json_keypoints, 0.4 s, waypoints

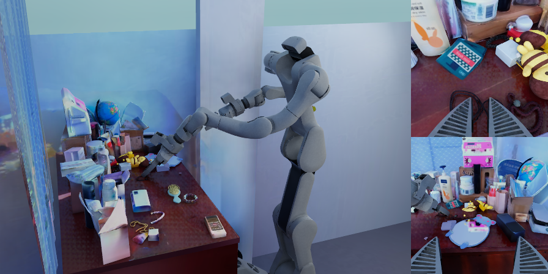R 356 -263 167, 93 -1 -37, -2 -100 -1, 118. L 709 -91 18, 60 -30 -74, -46 -89 -1, 24. Camera 1048 1688 853, -32 -88 -34, -94 34 0
{"right": {"points": [244.2, -261.1, 210.9, 357.0, -193.5, 167.3, 354.4, -332.0, 165.8]}, "left": {"points": [636.6, -55.3, 106.8, 698.6, -111.1, 17.7, 718.8, -71.8, 18.1]}}

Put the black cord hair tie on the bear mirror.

{"left": {"points": [636.8, -55.1, 103.4, 698.4, -111.0, 14.3, 718.3, -72.4, 14.4]}}
